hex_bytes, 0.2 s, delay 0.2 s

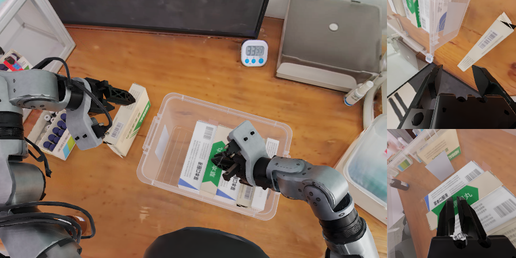R 49 609 148, -69 64 35, 67 38 63, 6. L -146 552 247, 51 83 22, -85 53 -2, 53. Camera 722, 0 94 33, 100 0 0

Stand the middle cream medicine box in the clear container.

8027FD803800800800ED583D86688C5E29599DE587
